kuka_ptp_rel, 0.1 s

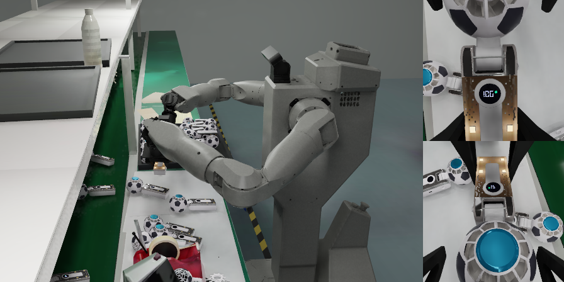R joints -78 -55 76 113 -61 -48 35, 534 -39 170, 12 68 -72, 98 -18 -1, 89. L joints 75 49 -71 -102 27 39 74, 553 64 149, -10 -54 -84, -99 17 0, 43. Torso joints -520. Base. Camera 493 1783 867, -7 -94 -34, -100 8 0

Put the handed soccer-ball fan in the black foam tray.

L: PTP_REL {A1 0.06, A2 0.00, A3 -0.01, A4 0.00, A5 0.04, A6 -0.03, A7 -0.07}
L: GRIP(0.0)
